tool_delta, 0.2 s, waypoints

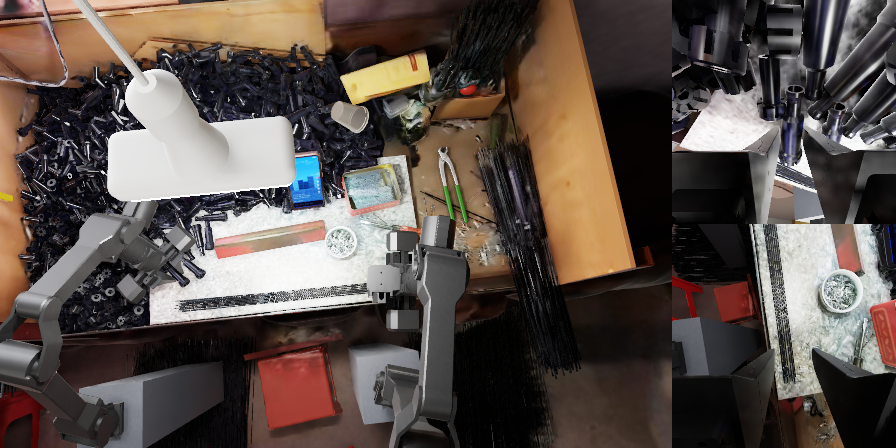R 105 876 97, -32 94 7, 2 -6 100, 34. L -371 992 126, 27 94 -23, 65 0 76, 20. Camera 1006, 0 97 24, 100 0 0

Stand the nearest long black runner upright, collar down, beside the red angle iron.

R500500500500500500502 L500500500501500500494
